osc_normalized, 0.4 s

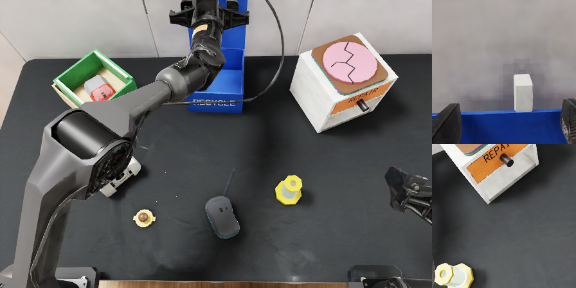R 158 -307 250, 76 2 -65, -19 -95 -26, 100. L 599 20 234, 99 -5 -15, -5 -100 -1, 67. Camera -1 -5 718, 44 3 -90, 0 -100 -3

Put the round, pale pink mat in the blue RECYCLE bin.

[0.226, 0.005, -0.021, 0.247, 0.176, -0.201, -1.00, -0.211, 0.131, -0.015, -0.137, 0.147, -0.143, -0.35]
